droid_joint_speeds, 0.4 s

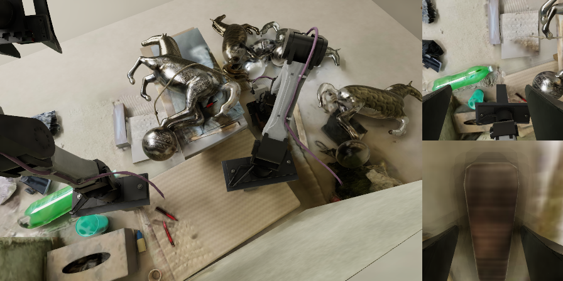R joints -27 145 46 23 -12 -37, 269 -348 17, 32 8 -95, 20 -98 -1, 74. L joints 11 86 111 -87 4 10, 278 276 551, 47 2 -88, 0 -100 -2, 87. Camera -165 -44 946, 37 -6 -93, -16 -99 0

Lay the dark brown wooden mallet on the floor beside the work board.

[0.00, -0.01, 0.00, -0.01, -0.01, -0.01, 0.61, 0.00, 0.00, 0.00, 0.00, 0.00, 0.00, 0.00]
